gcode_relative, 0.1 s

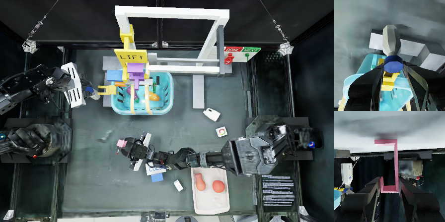R -17 151 69, 33 91 -25, -94 34 3, 25. L 187 266 147, 6 -21 -98, 96 28 0, 28. Camera 1 -1 899, 14 -3 -99, 0 -100 3

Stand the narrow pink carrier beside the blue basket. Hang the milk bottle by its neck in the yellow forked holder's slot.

T1 G91 G1 X0.0 Y0.0 Z0.0 A0.0 B0.0 C0.0 S0.0
T2 G91 G1 X0.3 Y-2.3 Z0.0 A0.0 B0.0 C0.0 S0.0
